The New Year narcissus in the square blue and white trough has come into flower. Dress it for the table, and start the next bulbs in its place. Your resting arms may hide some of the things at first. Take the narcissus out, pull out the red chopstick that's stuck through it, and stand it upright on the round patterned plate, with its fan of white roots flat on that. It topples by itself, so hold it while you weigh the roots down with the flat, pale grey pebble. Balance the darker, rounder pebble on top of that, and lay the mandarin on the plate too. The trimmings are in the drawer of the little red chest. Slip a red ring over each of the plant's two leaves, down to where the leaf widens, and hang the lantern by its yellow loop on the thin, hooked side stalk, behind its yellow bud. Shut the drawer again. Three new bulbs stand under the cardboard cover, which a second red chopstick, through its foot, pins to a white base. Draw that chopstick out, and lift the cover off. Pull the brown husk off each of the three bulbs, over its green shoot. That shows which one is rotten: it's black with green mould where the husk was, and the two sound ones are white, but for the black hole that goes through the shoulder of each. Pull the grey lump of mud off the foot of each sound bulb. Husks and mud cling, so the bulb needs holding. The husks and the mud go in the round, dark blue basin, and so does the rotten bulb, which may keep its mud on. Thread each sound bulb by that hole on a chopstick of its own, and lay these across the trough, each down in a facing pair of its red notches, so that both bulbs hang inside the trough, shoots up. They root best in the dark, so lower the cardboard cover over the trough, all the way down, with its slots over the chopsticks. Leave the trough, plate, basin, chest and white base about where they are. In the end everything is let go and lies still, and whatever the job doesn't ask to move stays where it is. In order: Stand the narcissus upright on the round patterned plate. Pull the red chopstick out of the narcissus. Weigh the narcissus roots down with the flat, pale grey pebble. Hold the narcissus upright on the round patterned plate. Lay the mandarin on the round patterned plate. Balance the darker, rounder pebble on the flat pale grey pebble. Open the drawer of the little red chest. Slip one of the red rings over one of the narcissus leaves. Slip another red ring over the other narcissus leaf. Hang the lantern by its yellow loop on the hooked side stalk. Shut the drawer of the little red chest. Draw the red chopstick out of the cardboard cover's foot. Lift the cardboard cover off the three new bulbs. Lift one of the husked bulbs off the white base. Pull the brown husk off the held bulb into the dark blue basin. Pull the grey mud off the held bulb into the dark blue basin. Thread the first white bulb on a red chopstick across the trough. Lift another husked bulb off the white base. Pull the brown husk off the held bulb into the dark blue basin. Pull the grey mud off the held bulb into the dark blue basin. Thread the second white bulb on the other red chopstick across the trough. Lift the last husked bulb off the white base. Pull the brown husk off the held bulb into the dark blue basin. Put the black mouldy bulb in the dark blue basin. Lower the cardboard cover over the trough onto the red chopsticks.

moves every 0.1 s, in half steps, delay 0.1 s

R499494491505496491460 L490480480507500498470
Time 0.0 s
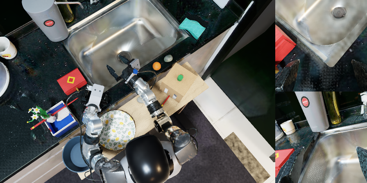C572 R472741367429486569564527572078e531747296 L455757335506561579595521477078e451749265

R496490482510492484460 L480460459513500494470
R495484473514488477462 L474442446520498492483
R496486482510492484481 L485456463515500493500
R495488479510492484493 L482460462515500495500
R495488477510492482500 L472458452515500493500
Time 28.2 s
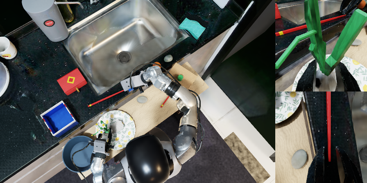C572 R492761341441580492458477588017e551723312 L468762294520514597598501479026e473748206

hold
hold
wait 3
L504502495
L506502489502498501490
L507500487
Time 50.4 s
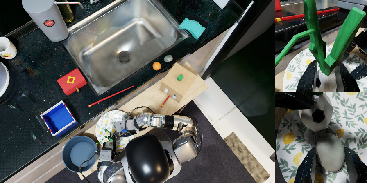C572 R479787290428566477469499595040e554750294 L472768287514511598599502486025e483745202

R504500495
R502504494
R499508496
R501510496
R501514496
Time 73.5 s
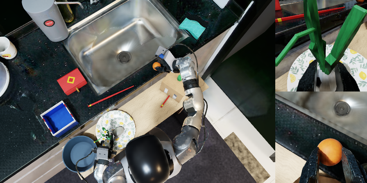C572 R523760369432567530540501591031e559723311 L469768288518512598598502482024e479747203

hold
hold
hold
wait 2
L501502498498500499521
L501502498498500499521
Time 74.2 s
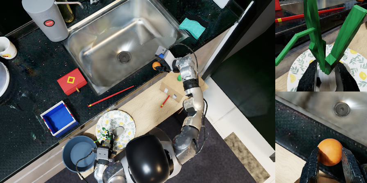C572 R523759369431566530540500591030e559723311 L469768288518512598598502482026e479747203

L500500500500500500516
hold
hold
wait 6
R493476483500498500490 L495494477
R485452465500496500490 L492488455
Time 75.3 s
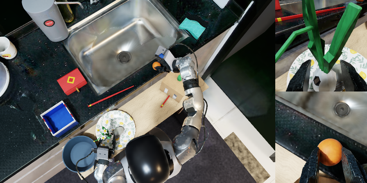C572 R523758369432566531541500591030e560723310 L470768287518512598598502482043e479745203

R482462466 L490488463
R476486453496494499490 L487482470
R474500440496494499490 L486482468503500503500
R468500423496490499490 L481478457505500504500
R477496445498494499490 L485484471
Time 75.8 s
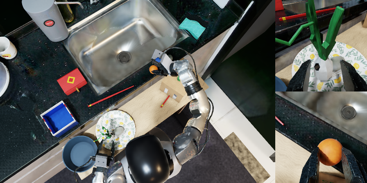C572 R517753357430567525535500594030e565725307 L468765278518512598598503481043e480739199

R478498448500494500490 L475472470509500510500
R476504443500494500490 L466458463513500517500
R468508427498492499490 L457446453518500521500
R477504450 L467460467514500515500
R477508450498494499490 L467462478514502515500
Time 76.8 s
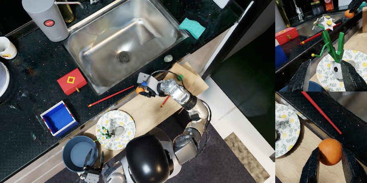C572 R503753334427566517522499597030e564734304 L459751268525497597593528476039e476734197

R461528436496492499490 L473468499517510519493
R479522457 L476476496512504513500
R477528458497496497490e486520493 L478478501512504515500
R469534455499496497490e482524490 L477476505513508517500
R454538437496492501490 L476472508514510520500
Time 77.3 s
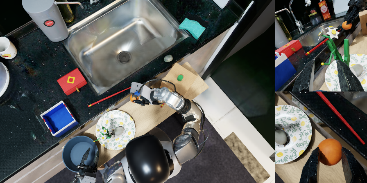C572 R494757323426566513516499599030e558739303 L456746269535490593586542472032e470737199

R471528456496494499490 L480480503510504514500
R473532463497496497490 L480482508512504515500
R465540460497496497490 L481480512512508519500
R450542451498494499490 L477476517514510522500
R470534470 L480482510510504514500
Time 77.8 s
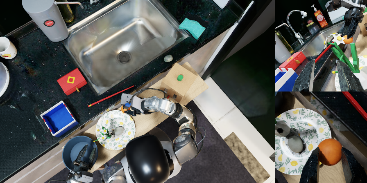C572 R482763311424565505508501600030e551745301 L454741272546486588576557469032e463740203

R468536472 L481482510509504516500
R457542470499500497490e478510490 L482480515510506519500
R444548459e470510489 L479478522513508524500
R463538468 L482484515509504516500
R463542472496498499490 L483484519510504520500
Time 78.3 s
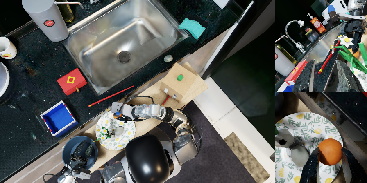C572 R474770306425566505507500600030e545747299 L453739276553486584567568469032e457742208

R461552478 L482480528512506527500
R464548483 L483482526512506527500
R480550491 L483486530508506530500
R494558494 L482484538511508536500
R498550495 L481482548511508542500
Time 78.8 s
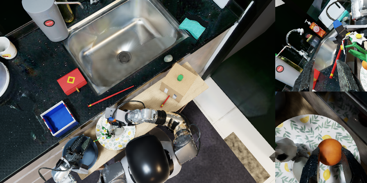C572 R468780304426567505506500600030e543749297 L451735282562491578549583471032e450744216

R501540496 L481486548508506543500
R500522494 L482490551506504544500
R501514492 L482490551503502546500
R501508492 L481492553501500545500
R503508491 L481494553499498546500
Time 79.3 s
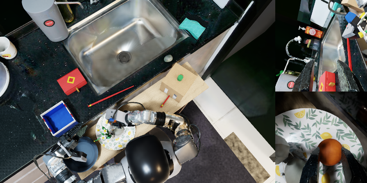C572 R468784304426567505506499600030e544750296 L448733294567508574516595474032e442743229

R503508491 L480496552499496546500
R503508491 L480496552496494547500
R503508491 L480496550494492547500
R503508491 L480498550492490546500
R503508491 L479500548491490544500
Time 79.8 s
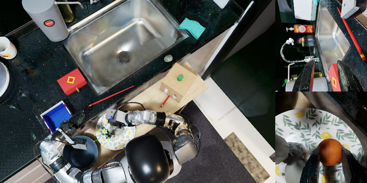C572 R468784304426567505507499600030e544750296 L446733305559533574482594472032e437738240

R503508491 L477498547489490543500e484460533
R503506492 L476500545487488544500e486458529
R503504492 L476502545487488542500
R502504494 L478502543488488540500
R502504494 L477502541485486542500
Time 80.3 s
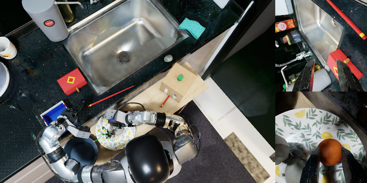C572 R468785304425566506507500600030e544750295 L443736316538560571451578461032e435731249

R502504494 L478506539484486541500
R502504494 L479504537484488541500
R502504494 L477506534484490541500e499462534
R501502496 L475510534482488540500e501460532
R501502496 L474516531480488540500
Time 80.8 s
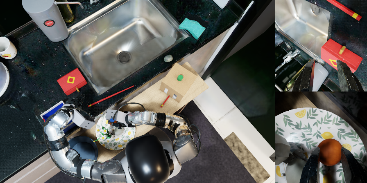C572 R468785304425566506507500600030e544750295 L440739323514577563433554449032e435726258

L476516532480490538500
L473516529480492538500
L471516528480494540500e514468539
L471518524483496536500e513468534
L474520520484498533500
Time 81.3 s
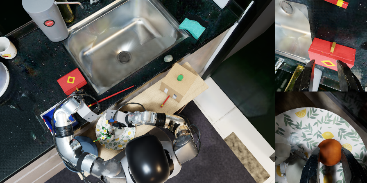C572 R468785304425566505507500600029e544750295 L436746328489587548422522442032e438721266

L479516518487500525500
L481504517493500521500
L482496515497498516500
L487492514498498512500
L488488517500498511500
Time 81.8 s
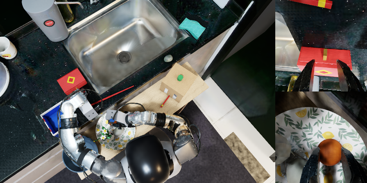C572 R468785303425566505507500600029e544750295 L434753330476589538418503442032e441720271

L488490515500500511500e509478512
L488490515500500511500e509476512
R500500500500500500504 L489486513502498507500
L490484509503496503500
R500500500500500500490 L492476510506496500500
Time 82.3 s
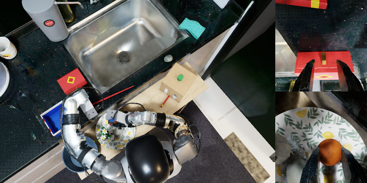C572 R468785303425566505507500600029e544750295 L432755331471589534418495443032e442718274

L496474511508496501500
L498472512508496501500
R500500500500500500504 L498472512509498499500
L496474511509498499500
R500500500500500500490 L496474511509498499500
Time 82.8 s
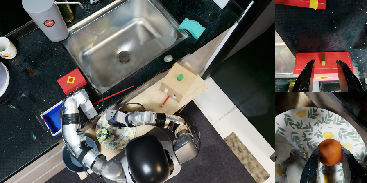C572 R468785303425566505507500600029e544750295 L433756331471589534418494444032e442718274

L496472511508496501500
R500500500500500500504 L496472511509496499500
L496472511509496499500
R500500500500500500490 L496472511509496499500
L496472511509496499500
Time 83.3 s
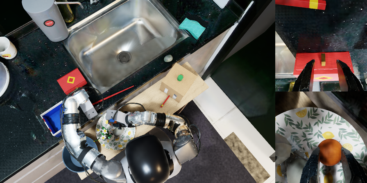C572 R468785303425566505507500600029e544750295 L432756331470589534418494444032e442718274

R500500500502500501504 L498472512511498500500
L498472512511498500500
R500500500500500500490 L498472512509498499500
L495474509509496499500
R500502500500500500504 L495474509509496499500
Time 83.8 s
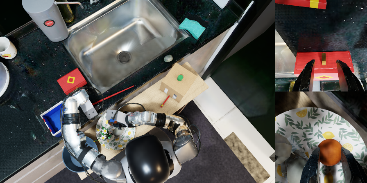C572 R468785303425566505507500600029e544751295 L432755331470589534418494444032e442718274

L497472509509496499500
R499500502501500498490 L496474511509496499500
L496474511509496499500
R501502503500500500504 L498474512509496499500
L499474510509496499500
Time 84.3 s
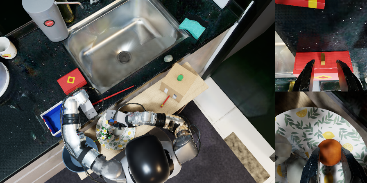C572 R468785303426567505507500600029e544751295 L432755331470589534418494444032e442718274

L499474510509498499500
L498474512509498499500
R501502503503500499490 L496474511508498496500
L497474509507496498500
R501500503501500498504 L497474509509496499500
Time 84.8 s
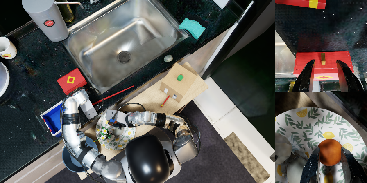C572 R468785303425566505507500600029e544750295 L432755331470589534418494444032e442718274

L498474512509498499500
L498474512509498499500
L497476509509496499500
L497474509509496499500
L497474509509496499500
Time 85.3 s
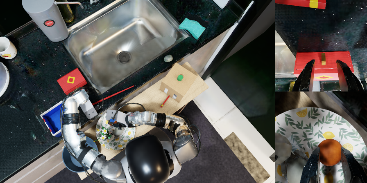C572 R468785303425566505507500600029e544750295 L433755331470589534417494444032e442718274

L495474509509496499500
L496474511509496499500
L496474511509496499500
L497474509509496499500
L497474509509496499500
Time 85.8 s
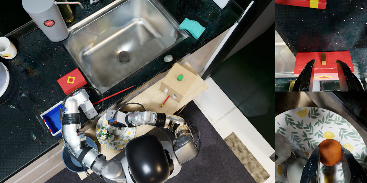C572 R468785303426567505506500600029e544750295 L433755331470589534418494444032e442718274

L497474509509498499500
L497474509508496496500
L497474509508496496500
L497476509507496498500
L498474512509498499500
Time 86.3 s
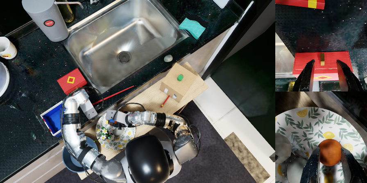C572 R468785303426567505506500600029e544750295 L432755331470589534418493443032e442718274

L498472512509498499500
L498472512509498499500
L498472512509498499500
L498472512509498499500
L498472512509498499500
L498474512509498499500
L498474512509498499500
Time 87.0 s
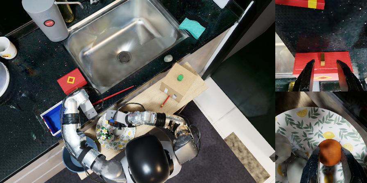C572 R468785303426567505506500600029e544750295 L432755331470589534418494444032e442718274

R498500499500500500520 L498472512509496499500
R500500500500500500520 L499472510509496499500
R500500500502500501512 L499472510509496499500
R492492497 L498472512509498499500
R492490497502498507500 L499474510510498497500
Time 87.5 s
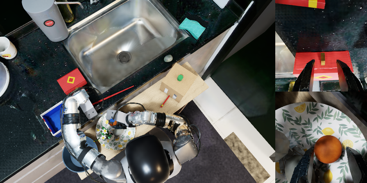C572 R470786303428569505507500600048e544750295 L432755331470589534418493444032e442718274

R492490497500500506500 L499474510510498497500
R491490497500498506500 L498474512509498499500
R491490497500500506500 L498474512509496499500
R491490497500500506500 L497474509509496499500
R490490499500500506500 L497474509509496499500
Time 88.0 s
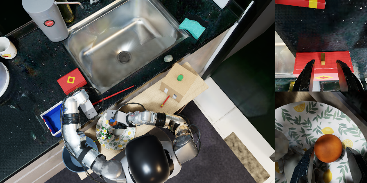C572 R470786304428569505507500600048e544750295 L432755331470589534418494444032e442718274

R491490497500500506500 L499474510509498499500
R491490497500500506500 L497476509510496497500
R491488497500500506500 L497476509510496497500
R491488497500498506500 L497474509510496497500
R491490497500498506500 L498474512509496499500
